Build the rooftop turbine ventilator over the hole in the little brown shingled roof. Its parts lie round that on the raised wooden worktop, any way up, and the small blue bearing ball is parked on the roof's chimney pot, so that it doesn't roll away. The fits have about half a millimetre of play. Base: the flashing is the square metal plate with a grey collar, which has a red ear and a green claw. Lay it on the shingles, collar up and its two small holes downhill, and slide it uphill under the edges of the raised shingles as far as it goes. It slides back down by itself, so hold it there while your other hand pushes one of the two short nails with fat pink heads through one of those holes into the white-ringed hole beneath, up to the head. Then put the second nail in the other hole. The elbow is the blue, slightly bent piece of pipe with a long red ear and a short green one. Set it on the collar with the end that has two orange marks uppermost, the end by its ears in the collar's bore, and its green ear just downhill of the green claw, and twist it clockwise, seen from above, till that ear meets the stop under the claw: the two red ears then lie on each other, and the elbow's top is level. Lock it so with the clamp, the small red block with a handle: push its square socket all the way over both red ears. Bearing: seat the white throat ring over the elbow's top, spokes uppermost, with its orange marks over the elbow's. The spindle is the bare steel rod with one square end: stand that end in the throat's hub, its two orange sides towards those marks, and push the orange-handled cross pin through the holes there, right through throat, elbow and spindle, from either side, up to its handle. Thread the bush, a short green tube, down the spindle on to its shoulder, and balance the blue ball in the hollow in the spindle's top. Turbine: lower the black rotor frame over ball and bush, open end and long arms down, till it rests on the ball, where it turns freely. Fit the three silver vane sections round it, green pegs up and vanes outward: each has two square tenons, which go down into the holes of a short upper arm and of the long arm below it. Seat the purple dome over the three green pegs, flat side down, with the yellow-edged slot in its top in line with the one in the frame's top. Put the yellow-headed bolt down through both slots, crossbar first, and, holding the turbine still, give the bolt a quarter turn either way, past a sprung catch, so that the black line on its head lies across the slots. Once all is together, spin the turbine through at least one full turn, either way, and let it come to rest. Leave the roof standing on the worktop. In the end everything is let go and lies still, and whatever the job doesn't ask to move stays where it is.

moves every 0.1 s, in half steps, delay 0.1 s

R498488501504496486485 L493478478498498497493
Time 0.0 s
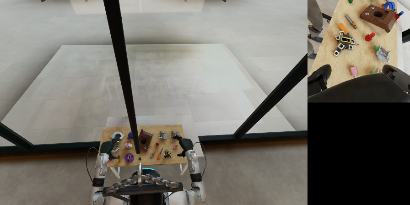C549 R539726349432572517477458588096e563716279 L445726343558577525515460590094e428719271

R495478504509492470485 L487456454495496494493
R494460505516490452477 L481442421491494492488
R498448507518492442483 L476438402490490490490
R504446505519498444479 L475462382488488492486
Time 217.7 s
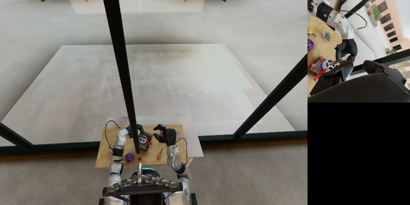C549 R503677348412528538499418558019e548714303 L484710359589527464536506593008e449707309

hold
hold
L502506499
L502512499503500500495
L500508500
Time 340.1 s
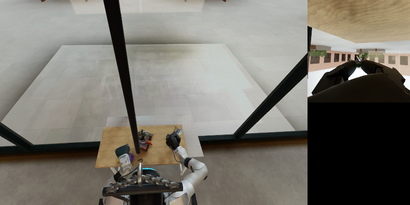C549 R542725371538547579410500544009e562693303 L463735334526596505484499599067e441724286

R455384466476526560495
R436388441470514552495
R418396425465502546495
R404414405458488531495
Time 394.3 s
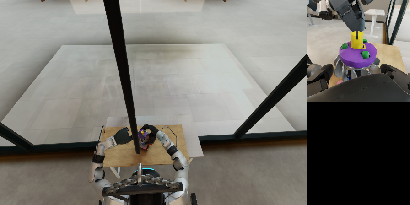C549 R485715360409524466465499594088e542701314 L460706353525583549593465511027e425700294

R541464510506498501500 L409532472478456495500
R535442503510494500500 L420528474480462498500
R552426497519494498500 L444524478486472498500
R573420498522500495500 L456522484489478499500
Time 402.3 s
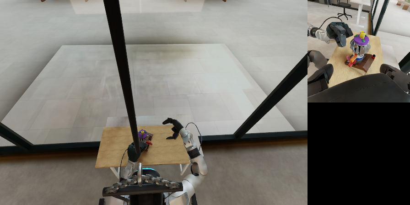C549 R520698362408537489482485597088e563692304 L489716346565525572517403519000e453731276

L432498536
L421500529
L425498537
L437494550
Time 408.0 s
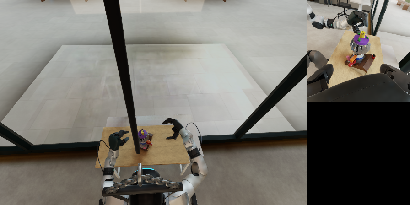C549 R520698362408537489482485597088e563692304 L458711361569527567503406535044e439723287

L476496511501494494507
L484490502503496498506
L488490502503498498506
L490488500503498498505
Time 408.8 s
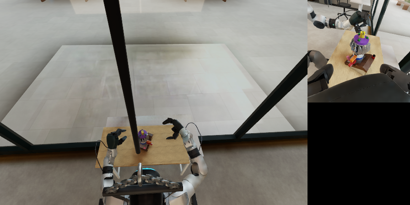C549 R520698362408537489482485597089e563692304 L455710362568525569500406534047e439722288

L497500500500500500505
L500500500500500500505
L500500500500500500505
hold
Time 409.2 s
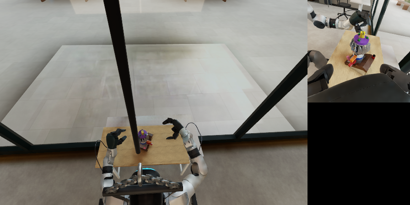C549 R520698362408537489482485597089e563692304 L455710362568525569500406534047e438721288

hold
hold
hold
hold
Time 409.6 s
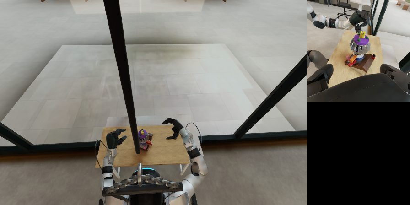C549 R520698362408537489482485597089e563692304 L455710362568525569500406534047e438721288

hold
hold
hold
hold
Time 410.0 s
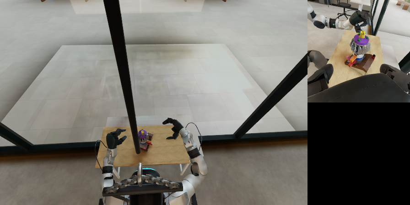C549 R520698362408537489482485597089e563692304 L455710362568525569500406534047e438721288

hold
hold
hold
hold
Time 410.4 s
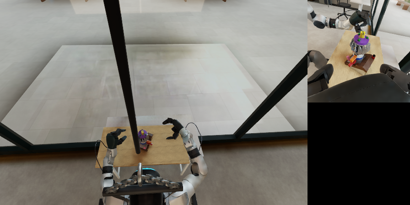C549 R520698362408537489482485597089e563692304 L455710362568525569500406534047e438721288

done
